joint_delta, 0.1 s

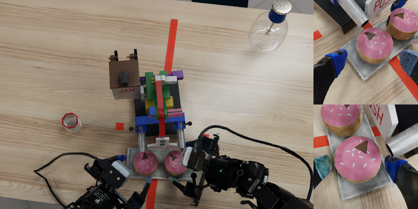R joints 20 40 -69 65 12 28 17, 214 -55 23, 18 77 -62, 97 -22 1, 71. L joints 17 -31 48 87 -19 12 -9, 185 38 48, 71 -49 -51, -55 -83 4, 72. Camera 60 -25 895, 32 4 -95, 12 -99 0

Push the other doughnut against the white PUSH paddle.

R493555506554514508499501 L544422473502456422364501
